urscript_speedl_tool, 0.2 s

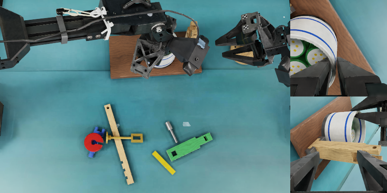R 190 710 318, -87 48 -5, -48 -85 23, 44. L 22 757 316, 1 100 0, -46 0 -89, 5. Camera 837, 0 96 27, 100 0 0

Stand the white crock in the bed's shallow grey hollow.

speedl(in_tool([-0.004, 0.005, 0.000, -0.01, -0.01, 0.01]), a=5) # right
rq_move(88) # right
speedl(in_tool([0.000, -0.001, 0.002, 0.00, 0.00, 0.00]), a=5) # left
rq_move(255) # left
